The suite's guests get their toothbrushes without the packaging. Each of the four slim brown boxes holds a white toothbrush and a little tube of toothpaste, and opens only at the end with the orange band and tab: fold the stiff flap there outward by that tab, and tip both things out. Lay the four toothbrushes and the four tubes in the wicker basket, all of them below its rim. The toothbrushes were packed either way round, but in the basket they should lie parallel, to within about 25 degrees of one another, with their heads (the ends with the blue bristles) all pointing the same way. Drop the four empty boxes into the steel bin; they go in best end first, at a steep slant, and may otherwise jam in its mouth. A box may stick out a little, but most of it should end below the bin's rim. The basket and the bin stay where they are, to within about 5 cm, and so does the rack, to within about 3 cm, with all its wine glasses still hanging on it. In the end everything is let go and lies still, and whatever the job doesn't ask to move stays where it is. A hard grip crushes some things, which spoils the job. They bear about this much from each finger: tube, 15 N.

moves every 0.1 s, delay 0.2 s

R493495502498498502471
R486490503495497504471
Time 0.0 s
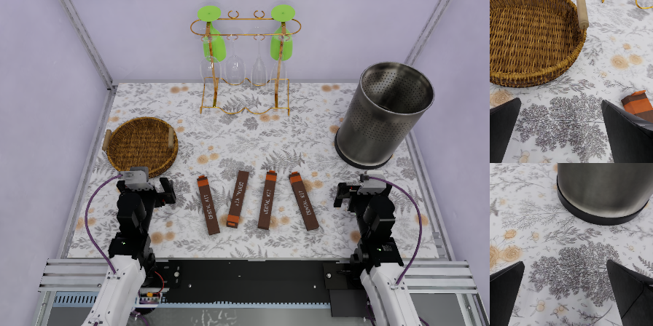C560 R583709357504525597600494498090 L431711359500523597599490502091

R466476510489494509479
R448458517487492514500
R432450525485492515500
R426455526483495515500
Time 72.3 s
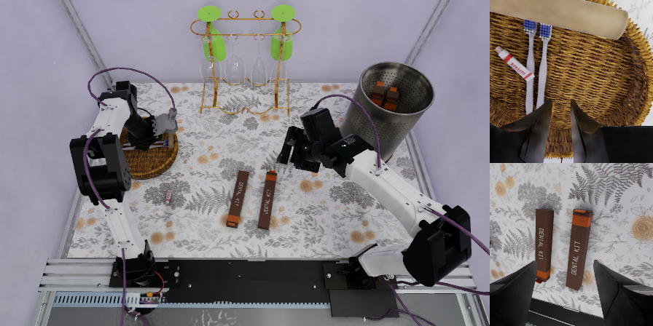C560 R527692365467581549591540494061 L417714390522596515531508405022

R441545501474505484500 L531510438516414484500
R446540501477504485500 L529521442519412479500
R463528497483504488500 L523519458520423479500
R478518493487503490500 L520514474521435481500
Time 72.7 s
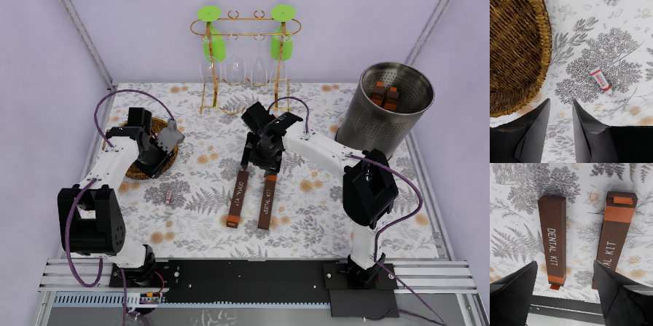C560 R505709368481596521596523484061 L429712363512595529581508442024

R494506489491503493500 L511504495518453486500
R499498490494502496500 L504496511514470491500
R501497491496501497500 L500493517510482496500
R500499492497501498500 L499495513507489499500
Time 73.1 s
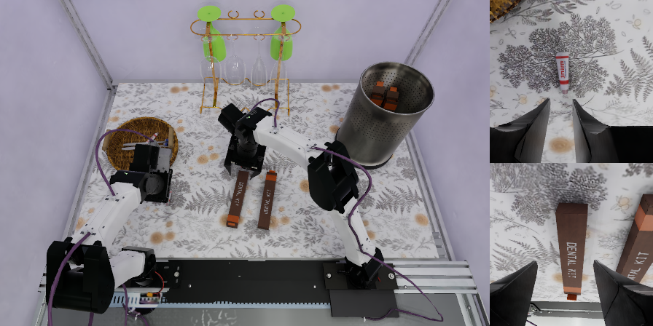C560 R496715369489599511597513481061 L436719350505589544600498491024

R499499493 L498497508505493500500
R498499494 L498497507504494501500
R498499495 L498498505504496501500
R498499496 L499498503503498501500
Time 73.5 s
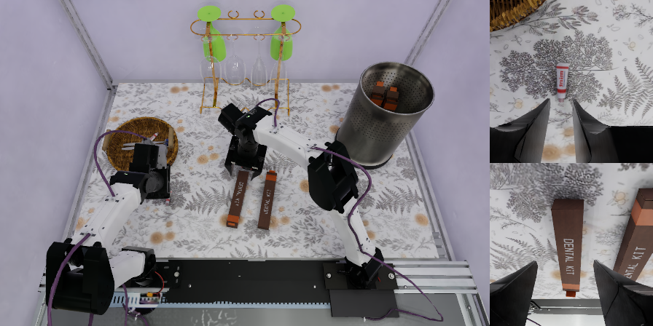C560 R497715368490599509597511480061 L436718353503587549600496501024

R499500498 L499499501
R500502499 L499498501
R501502500 L500497501
R500502501
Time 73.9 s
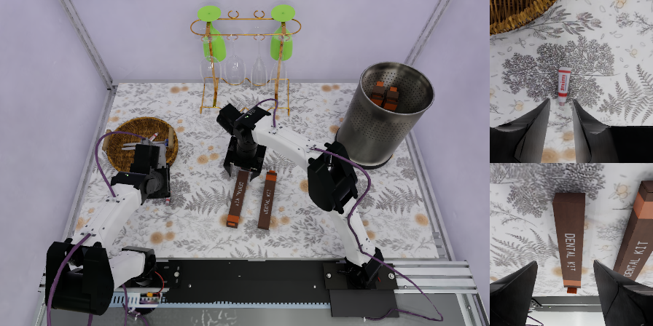C560 R496714366491599508597511479061 L436718354501586551600496504024

hold
hold
hold
hold
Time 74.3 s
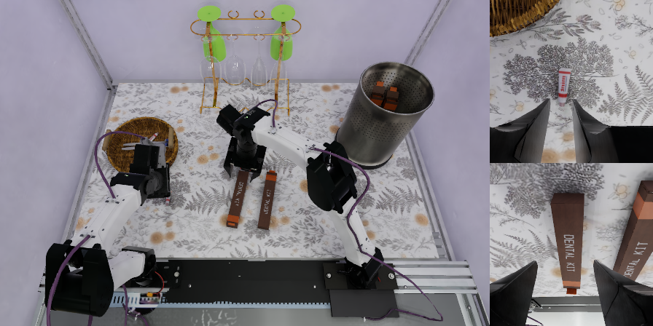C560 R496715366491599508597510479061 L436718354501586552600496504024

hold
R499507499499499499500 L501504499497501501500
R499514496498498497500 L501509499495502501500
R498531494495498494500 L501519499489504502500
R498544492492497492500 L501528500484505503500
R498543493493497492500 L502526501485506502500
R500536495494498493500 L503517504489505501500
R500517498497499497500 L504508506494504500500
